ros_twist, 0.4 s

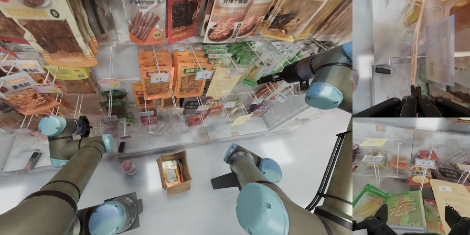R 374 -420 854, 50 0 -87, -3 100 -2, 87. L 468 490 533, 42 -3 -91, 91 -6 42, 1. Camera 24 160 1314, 45 -20 -87, -25 -96 9

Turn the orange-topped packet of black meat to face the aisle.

right_twist: {linear: {x: 0.000, y: 0.000, z: 0.000}, angular: {x: 0.00, y: 0.00, z: 0.00}}
right_gripper: {position: 0.087}
left_twist: {linear: {x: 0.043, y: -0.002, z: 0.011}, angular: {x: 0.00, y: 0.00, z: 0.00}}
left_gripper: {position: 0.000}
